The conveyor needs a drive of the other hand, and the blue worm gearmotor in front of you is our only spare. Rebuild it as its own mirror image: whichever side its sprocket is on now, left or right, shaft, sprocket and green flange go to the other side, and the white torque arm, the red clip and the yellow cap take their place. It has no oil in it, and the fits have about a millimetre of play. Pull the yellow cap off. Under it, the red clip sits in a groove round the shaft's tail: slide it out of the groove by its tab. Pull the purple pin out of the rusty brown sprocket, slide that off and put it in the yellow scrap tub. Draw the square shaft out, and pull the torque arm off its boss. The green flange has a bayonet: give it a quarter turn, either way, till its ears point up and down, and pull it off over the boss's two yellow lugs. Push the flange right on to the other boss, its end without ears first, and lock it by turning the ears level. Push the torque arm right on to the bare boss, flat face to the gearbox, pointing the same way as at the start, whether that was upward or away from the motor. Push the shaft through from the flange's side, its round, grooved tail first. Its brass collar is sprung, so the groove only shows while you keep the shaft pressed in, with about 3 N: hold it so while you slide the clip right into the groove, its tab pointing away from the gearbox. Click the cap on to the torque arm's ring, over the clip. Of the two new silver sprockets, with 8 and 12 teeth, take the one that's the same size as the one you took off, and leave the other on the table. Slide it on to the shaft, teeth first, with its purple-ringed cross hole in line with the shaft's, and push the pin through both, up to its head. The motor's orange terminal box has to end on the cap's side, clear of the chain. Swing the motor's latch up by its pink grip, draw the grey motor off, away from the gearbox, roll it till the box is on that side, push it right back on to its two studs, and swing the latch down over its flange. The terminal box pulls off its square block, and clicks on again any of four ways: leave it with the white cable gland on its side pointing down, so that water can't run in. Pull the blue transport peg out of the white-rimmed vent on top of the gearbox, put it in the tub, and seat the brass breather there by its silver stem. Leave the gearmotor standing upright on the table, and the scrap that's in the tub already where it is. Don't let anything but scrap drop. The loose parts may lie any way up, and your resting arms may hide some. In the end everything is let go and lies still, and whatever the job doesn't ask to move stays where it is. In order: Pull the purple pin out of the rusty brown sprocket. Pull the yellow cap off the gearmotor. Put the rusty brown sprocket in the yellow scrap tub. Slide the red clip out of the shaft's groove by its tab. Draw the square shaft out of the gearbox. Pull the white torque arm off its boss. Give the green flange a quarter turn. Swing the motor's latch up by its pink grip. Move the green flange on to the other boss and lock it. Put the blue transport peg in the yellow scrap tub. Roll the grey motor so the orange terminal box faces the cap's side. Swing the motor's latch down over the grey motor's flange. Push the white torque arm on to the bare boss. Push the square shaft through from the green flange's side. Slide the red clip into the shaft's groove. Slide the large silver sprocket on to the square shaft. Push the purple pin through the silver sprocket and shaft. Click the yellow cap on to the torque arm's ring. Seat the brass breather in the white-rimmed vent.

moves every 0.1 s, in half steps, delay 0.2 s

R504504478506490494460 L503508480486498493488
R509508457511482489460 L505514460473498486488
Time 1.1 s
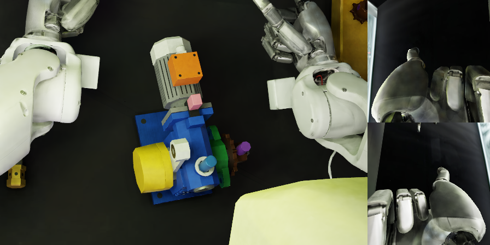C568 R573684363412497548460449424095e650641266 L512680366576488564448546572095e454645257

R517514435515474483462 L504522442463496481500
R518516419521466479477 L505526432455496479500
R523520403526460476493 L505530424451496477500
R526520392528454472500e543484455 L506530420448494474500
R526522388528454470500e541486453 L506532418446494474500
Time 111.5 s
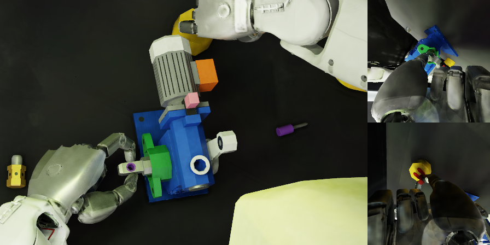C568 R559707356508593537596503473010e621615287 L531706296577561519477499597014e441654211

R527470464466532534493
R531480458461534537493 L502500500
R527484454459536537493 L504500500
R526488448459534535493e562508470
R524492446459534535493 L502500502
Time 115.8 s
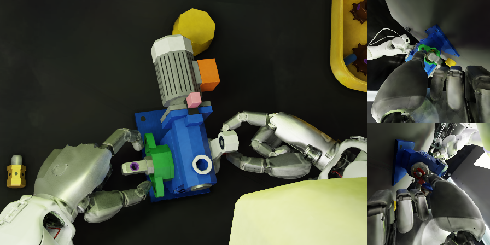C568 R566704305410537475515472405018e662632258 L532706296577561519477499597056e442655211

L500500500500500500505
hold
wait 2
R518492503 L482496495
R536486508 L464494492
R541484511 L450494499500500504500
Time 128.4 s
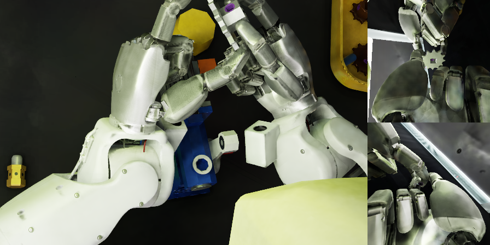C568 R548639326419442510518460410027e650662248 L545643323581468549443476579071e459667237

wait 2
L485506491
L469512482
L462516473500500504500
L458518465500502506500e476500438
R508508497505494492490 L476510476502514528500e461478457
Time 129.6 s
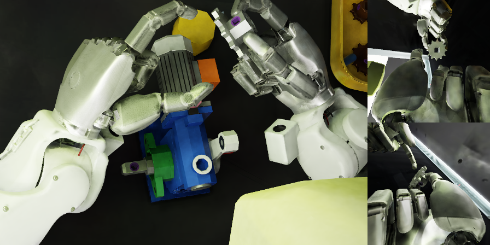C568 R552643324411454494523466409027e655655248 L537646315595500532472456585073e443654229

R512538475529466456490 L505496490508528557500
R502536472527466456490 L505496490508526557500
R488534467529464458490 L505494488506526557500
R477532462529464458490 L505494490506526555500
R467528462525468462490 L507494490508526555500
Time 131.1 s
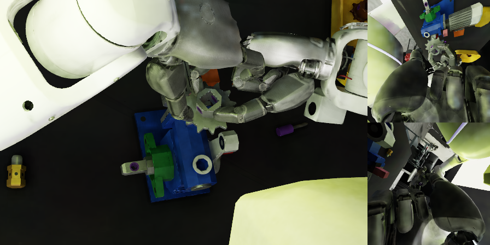C568 R546661307431539439558479421027e655641262 L543651307524597493579485559073e444627256

hold
L504512500504498500473
L506524500506496498473
L506530498502498498492
L506532498
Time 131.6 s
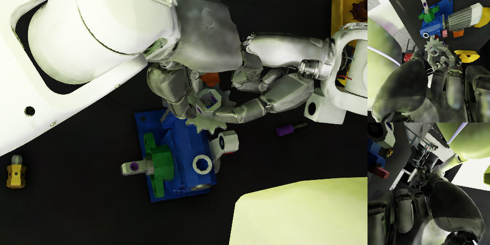C568 R546661307431539439558479421027e655641262 L544653307524597495578483560053e444628256

L508530499
L508528499
L504516498
Le498490502
Le498488502
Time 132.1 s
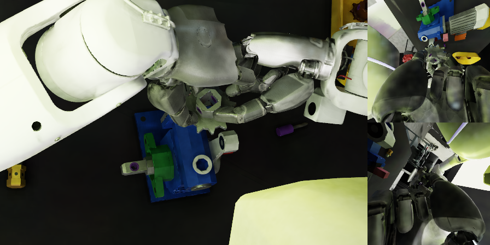C568 R546661307431539439558479421027e655641262 L546660307525597496578483560047e445631255

hold
hold
hold
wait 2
L500498500500500500460
L500498500500500500460
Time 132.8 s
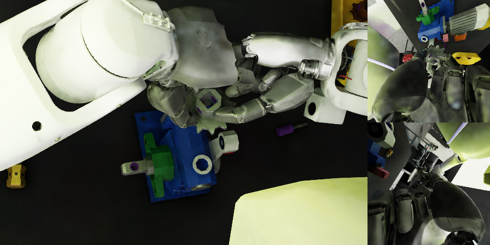C568 R546661307431539439558479421027e655641262 L546661307525597496578483560047e444630255

L500500502500500500477
L500500500500500500477
L500500500500500500477
L500500500502498498490
L502498500504496496490
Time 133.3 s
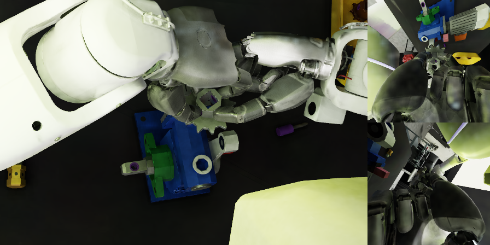C568 R546661307431539439557479421027e655641262 L546661306525597495578483560027e444630255

hold
hold
hold
hold
R500500500500500500525
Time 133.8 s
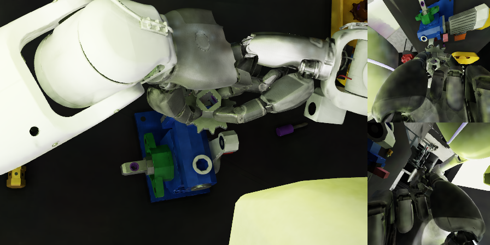C568 R546661307431539439558479421027e655641262 L546661306526597497577481561027e444630255

R500500500500500500525
R500500500500500500517
hold
hold
hold
hold
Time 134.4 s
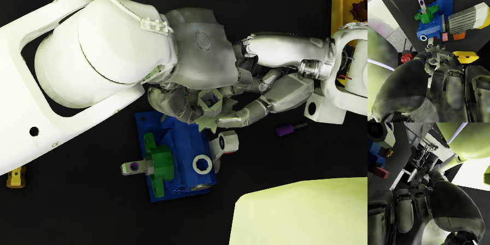C568 R546661307431539439558479421045e656641261 L546660307526596498577480561027e444630255

R518496507
R535494514
R553496520
R563500522502502498500
R563534520511506491500 L490508497490490497490
R561564516517508483500 L482516497480482495490
R567582515521510479500 L472526496469472490490
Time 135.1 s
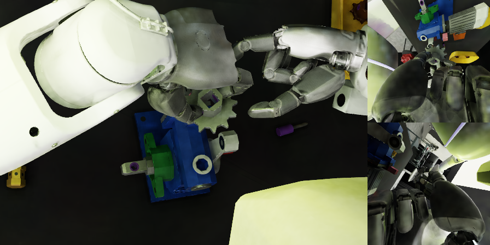C568 R558662311431541441556479420045e659638258 L546660306527596497576481563027e443630254

R573592515524510478500 L466534494461462487490
R575596515522510475500 L461540491457458487490
R571594515522510477500 L459542489455456483490
R571594515524510478500 L457544489453454483490
R571594515524510478500 L459544489453456483490
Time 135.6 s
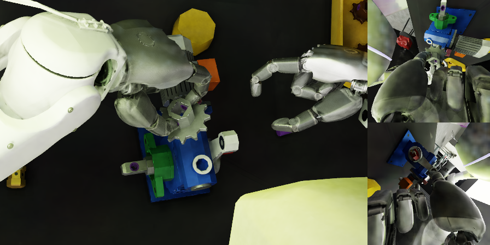C568 R575683315437564456546486413045e665637252 L539667305540589478554497584027e439633246

R567588515521510479500 L461544489453456481490
R563582512519510479500 L461544489453456481490
R551566512515508483500 L465544488455456481490
R539550509511506487500 L467546488453456481490
R520526503506502494500 L469546488453458481490
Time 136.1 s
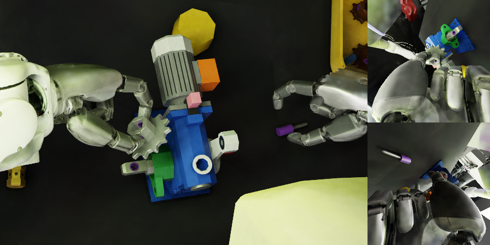C568 R595710320450584479535497406045e667638246 L527680302570562465513537592027e434633233

R506506500 L471544486453458481490
Re502492506 L475542486451458481490
Re502492506 L477542486453458481490
L481542485453458481490
L483542485451458479490
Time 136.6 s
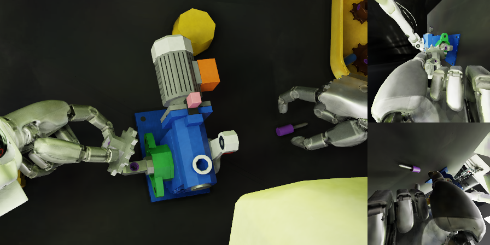C568 R599715320453587483534500406045e667638246 L519692299592531477491575566027e432632226

L489540485451460479490
L491540485451460481490
L495534488453462481490
L501532486455464481490
L515520493473478488490
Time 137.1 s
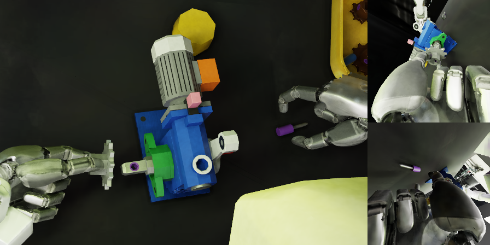C568 R599715320453587483534500406045e667637246 L515703296599507507491598520027e431633223

L528510502490494495490
L518504503e503506514
L504500502e499494510
hold
hold
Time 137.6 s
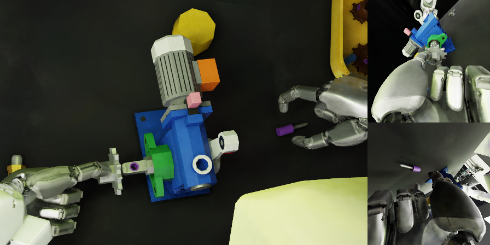C568 R599715320453587483534500406045e667637247 L519707294598502520498600501027e432636224

hold
R502512500500500500482 L506500500502498498490
R504524502500500500482 L512500501504498496490
R504530500500500500494 L518500501
R506534500 L520500503
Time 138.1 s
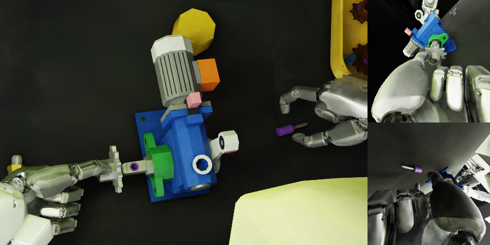C568 R600716321453587483533500406033e667638247 L519707295598501521498600503027e432636224

R506532500 L520500503
R504528500 L522500504
R502516500 L524500504
R498504498 L522500504
L522500506
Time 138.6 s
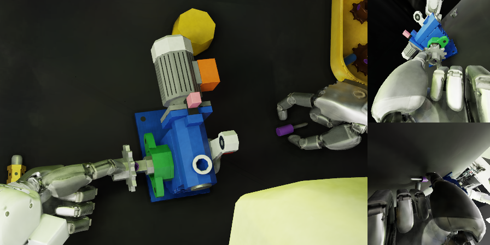C568 R602724322453587484533500406029e664642249 L524707296598500521499600503027e434639226

L524500506
L514500503
hold
hold
hold
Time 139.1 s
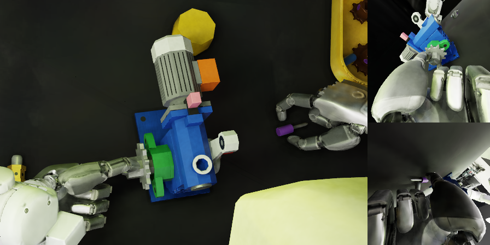C568 R601724321453587483533500406029e664642249 L529707297598500521499600503027e435641228

R500502500500500500471 L500500500500502500525
R500502500500500502471 L500500500500500500525
R500500500502504502492 L485494491500500500518
R500500500506508502492 L467490482
R502502500504504502492 L457480481506500500500
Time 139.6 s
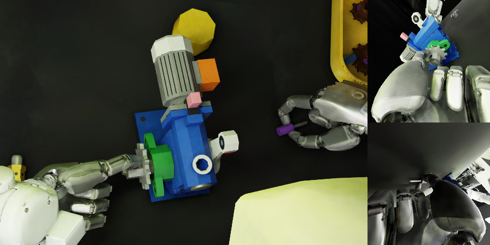C568 R601725321452586484533500406011e664642249 L529707296598500520499600504044e435640227

L455470483512500503500
R500482500 L462456495532500506500
R500462500 L473444508550500507500
R492448499496502504492 L489440515558500506500
R482442495492502505492 L499440520562500506500
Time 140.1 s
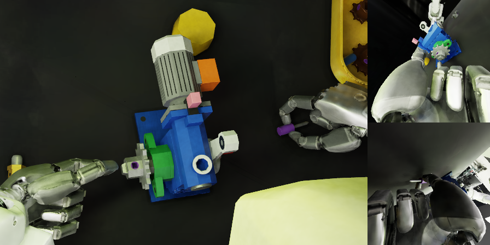C568 R601722321451586486531502405011e665641247 L519698294598499520496597522045e431631221

R461434489481500515492 L512440523562498506500
R443430486470498522492 L522440526562498506500
R427424483464494526492 L532440526562500506500
R419416482460494529492 L536440527562500504500
R415414484460494533492 L538436525560498504500
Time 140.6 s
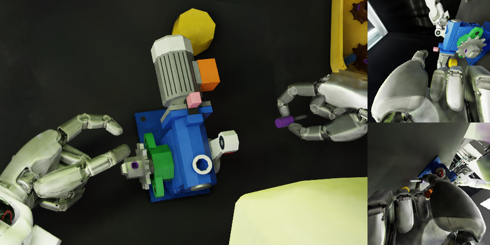C568 R591704318441575470533488406011e667637248 L522680299598494519490567573045e430630221

R413418484459494535492 L543434523560496504500
R413420482457494535492 L537438519554498504500
R413422482457492537492 L529444512546498503500
R415424480459492537492 L519458509534498500500
R417426478459492537492e466516532 L514470507524500500500
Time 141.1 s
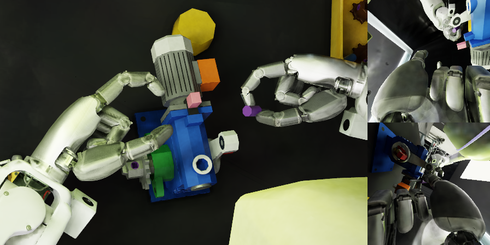C568 R567681313426535442547465419011e661641255 L532663304598489515487518597045e434639226

R431438479466492532492e468512528 L508486505512500501500
R445448482474492526492
R463464487481494519492
R474476492485496513492
R486488497491498507492 Le503510488
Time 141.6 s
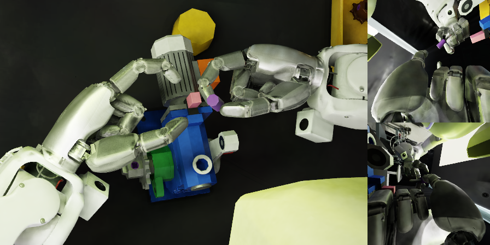C568 R549663308427492432564459436011e653645262 L534658305598486514486504599045e436642229

R496498500 Le503510488
hold
hold
hold
hold
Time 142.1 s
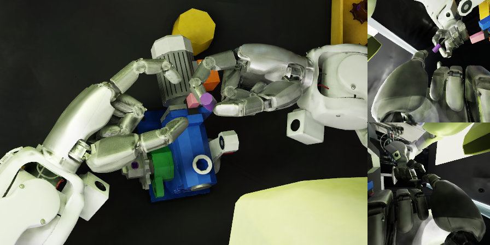C568 R546661307429485431568459439011e651646263 L534658305598487514486504599045e436643228

hold
hold
hold
L512498501500500502482
L524496504500502504482
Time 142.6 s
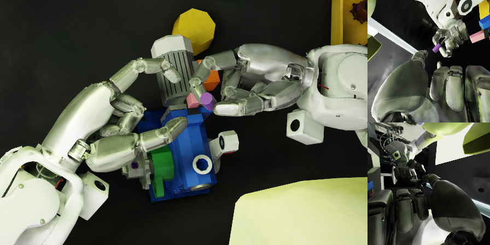C568 R546661307429485431567458439011e651646263 L534658305598487514486504599045e437644228

L530494506502500502494
L534494504
L532494504
L530494504
L516498503
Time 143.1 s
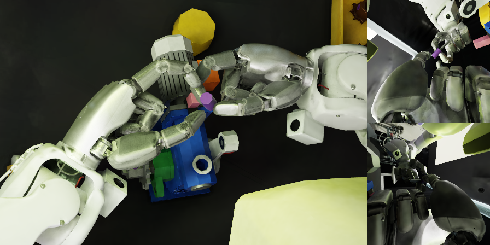C568 R546661307429485432567458439011e651646263 L541657306598488514486503599030e439646231

hold
hold
hold
hold
L500498500500500500471
L500498500500500500471
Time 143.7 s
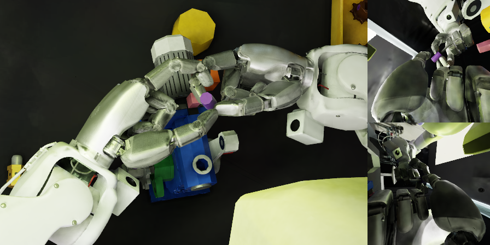C568 R546661307429485432567458439011e651646263 L544657307598488514486503599029e440648232

L500500500500500500491
L500500500500500500491
L500500500500500500491
L500500500498496500491
L500500500496492502491
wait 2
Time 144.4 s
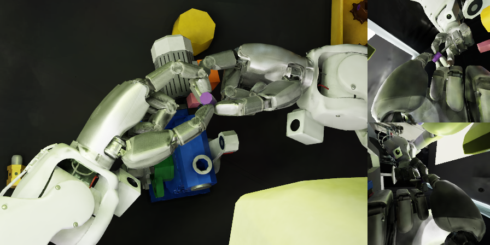C568 R546661307429485432567458439011e651646263 L544656307598489516485504599012e440648232

hold
hold
R500500500500500500521
R500500500500500500521
R500500500500500500513
hold
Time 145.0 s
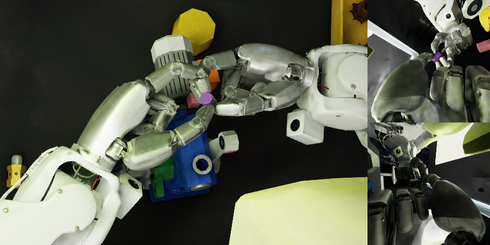C568 R546661307429485432567458439018e651646263 L544656307598489517483505598012e440648232

hold
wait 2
R513504513
R528506526
R538508537502500500500
R541512547502502498500
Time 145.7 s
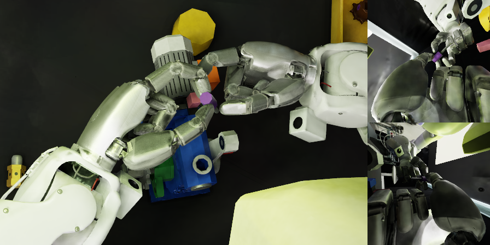C568 R549662309429485432567458439026e650646263 L544656307598489517483505598012e440648232

R526522554513510485500 L492512493500498504491
R512534557524516474500 L483524489499496510491
R509546569531522464500 L473544482498494522491
R509558579533526458500 L470558476500494532491
R510564581535528456500 L464572471499494542491
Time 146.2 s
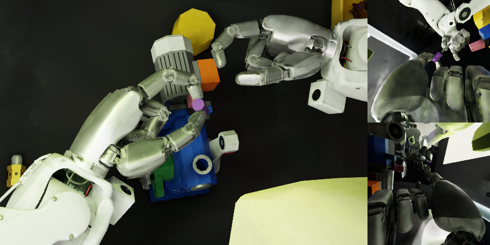C568 R556669323422505438555458428026e649644266 L542660305598496520481504598012e438646230

R509566579535528456500 L458584467497494548491
R509568575533528456500 L460574473497494542491
R507572571533528454500 L465562478498496536491
R506572565533526456500 L481550487499498520491
R504572558533526456500 L492540495500500506491
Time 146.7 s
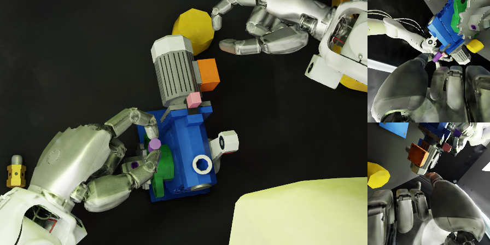C568 R558686343421551466519469407026e648642269 L533679298592530524476497597012e433637225

R503566546529524462500 L498522498
R502556536522520467500e471500518 L502504500
R502542526516514475500e475498516
R499526518513508483500
R499516508507504492500
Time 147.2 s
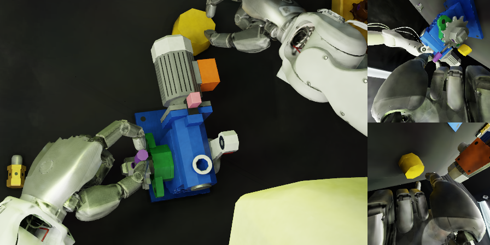C568 R560706359446584504487497401026e641643273 L531687296589539525475496597012e433638224

hold
hold
hold
hold
R500498500500500500540 L500504500498500502491
R500498500500500500540 L500510502496500504491
